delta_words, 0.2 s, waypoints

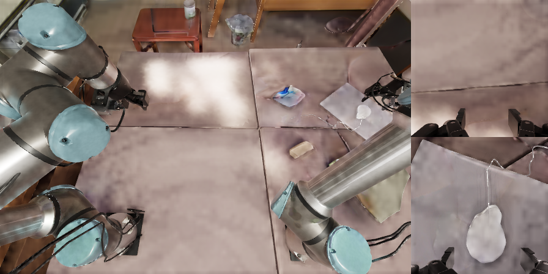R 819 674 490, 0 100 0, -83 0 56, 87. L -245 459 336, 2 98 21, -99 0 11, 61. Camera 756, -1 90 43, 100 1 0

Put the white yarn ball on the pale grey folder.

R left 12 up 50 near 16 tipaway 0 close 1 L left 1 near 1 tipaway 0 open 1
